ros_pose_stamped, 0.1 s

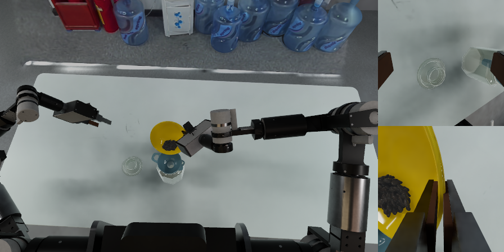R 443 -29 267, 51 39 -77, 65 -76 5, 3. L 489 314 237, 6 -56 -83, -14 -83 55, 74. Camera 30 -46 1162, 44 0 -90, 2 -100 1
right_pose: {position: {x: 0.4426, y: -0.0293, z: 0.2670}, orientation: {x: -0.878, y: -0.333, z: -0.328, w: 0.098}}
right_gripper: {position: 0.0035}
left_pose: {position: {x: 0.4891, y: 0.3143, z: 0.2374}, orientation: {x: 0.954, y: -0.056, z: 0.050, w: 0.290}}
left_gripper: {position: 0.0739}

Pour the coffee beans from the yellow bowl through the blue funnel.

right_pose: {position: {x: 0.4424, y: -0.0293, z: 0.2669}, orientation: {x: -0.879, y: -0.333, z: -0.328, w: 0.098}}
right_gripper: {position: 0.0000}
left_pose: {position: {x: 0.4891, y: 0.3144, z: 0.2375}, orientation: {x: 0.954, y: -0.056, z: 0.050, w: 0.290}}
left_gripper: {position: 0.0740}
